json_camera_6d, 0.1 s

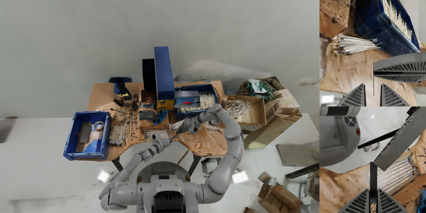R 152 206 1482, -61 46 64, -77 -53 -35, 10. L 119 245 1446, 63 -21 75, 62 -45 -65, 25. Camera 1445, 0 -56 -83
{"right": {"position": [0.152, 0.206, 1.482], "rotation": [-0.184, 0.711, -0.679, -0.768, -0.535, -0.351], "gripper": 0.010}, "left": {"position": [0.119, 0.245, 1.446], "rotation": [-0.472, -0.868, 0.156, 0.616, -0.451, -0.646], "gripper": 0.025}}

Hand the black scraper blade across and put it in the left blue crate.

{"right": {"position": [0.152, 0.206, 1.482], "rotation": [-0.187, 0.712, -0.677, -0.769, -0.535, -0.351], "gripper": 0.006}, "left": {"position": [0.123, 0.241, 1.450], "rotation": [-0.476, -0.866, 0.155, 0.611, -0.452, -0.650], "gripper": 0.026}}
